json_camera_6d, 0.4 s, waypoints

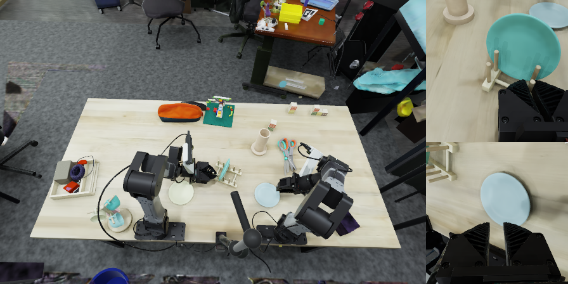R 287 198 964, -60 32 74, 79 37 48, 20. L 5 145 1033, 93 14 33, 6 85 -53, 7. Camera 1004, 2 -53 -85
{"right": {"position": [0.287, 0.198, 0.964], "rotation": [0.121, -0.869, 0.479, 0.794, 0.375, 0.480], "gripper": 0.020}, "left": {"position": [0.005, 0.145, 1.033], "rotation": [0.360, -0.510, -0.781, 0.058, 0.848, -0.527], "gripper": 0.007}}

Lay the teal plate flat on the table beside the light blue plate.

{"right": {"position": [0.208, 0.149, 0.943], "rotation": [0.323, -0.837, 0.441, 0.909, 0.404, 0.100], "gripper": 0.020}, "left": {"position": [0.000, 0.148, 1.041], "rotation": [0.392, -0.518, -0.760, 0.084, 0.843, -0.531], "gripper": 0.000}}
